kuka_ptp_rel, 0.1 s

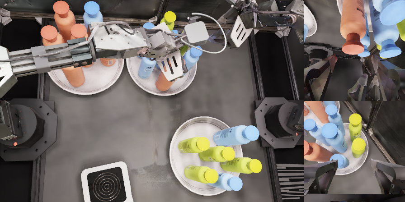R joints -35 -8 10 0 54 0, 254 -122 258, 31 46 -83, 83 -56 0, 65. L joints 17 2 6 3 40 0, 163 -5 243, 17 -62 -77, 96 26 0, 64. Camera -109 192 846, 23 -18 -96, -5 -98 17

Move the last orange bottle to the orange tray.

R: GRIP(65.5)
L: PTP_REL {A1 0.07, A2 0.64, A3 0.90, A4 0.03, A5 -1.62, A6 0.02}
L: GRIP(65.6)
